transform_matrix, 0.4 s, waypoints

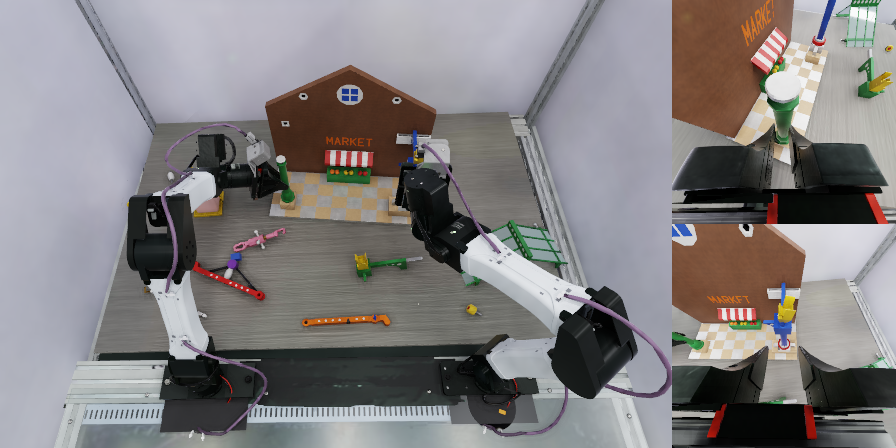R 369 -160 223, 95 -8 -31, -9 -100 -2, 46. L 463 153 101, 25 -92 -28, -96 -27 3, 18. Camera -162 7 966, 50 1 -87, -1 -100 -2
right matrix: 0.308 -0.091 0.947 0.369 -0.046 -0.996 -0.080 -0.160 0.950 -0.019 -0.311 0.223; gripper: 0.046
left matrix: 0.103 -0.962 0.253 0.463 -0.266 -0.272 -0.925 0.153 0.958 0.028 -0.284 0.101; gripper: 0.018

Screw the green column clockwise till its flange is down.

right matrix: 0.309 -0.092 0.947 0.369 -0.047 -0.996 -0.081 -0.160 0.950 -0.019 -0.312 0.223
left matrix: 0.045 -0.987 0.156 0.457 -0.239 -0.162 -0.958 0.152 0.970 0.006 -0.243 0.101; gripper: 0.014
